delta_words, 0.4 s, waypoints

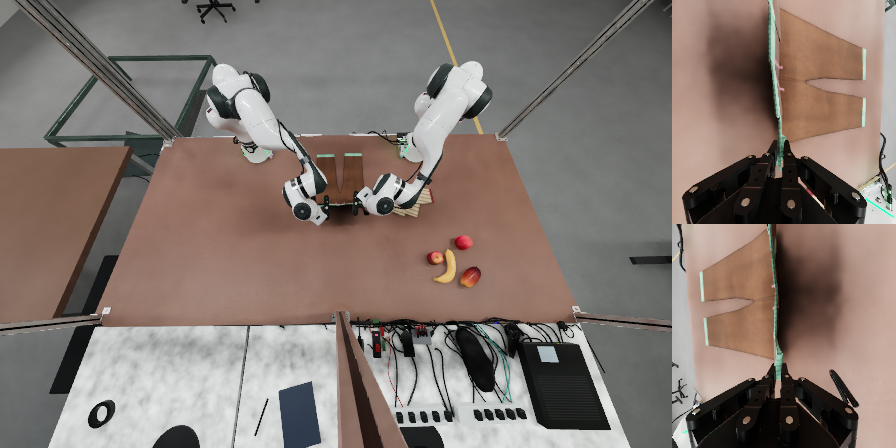R -114 964 462, 4 88 47, 4 47 -88, 11. L 160 964 486, -9 88 47, 1 -47 88, 13. Camera 1040, 0 94 35, 100 0 0

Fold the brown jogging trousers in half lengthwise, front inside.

R right 11 down 7 away 4 tipaway 2 tipright 1 close 11 L left 3 down 8 away 2 tipaway 2 tipright 1 close 12
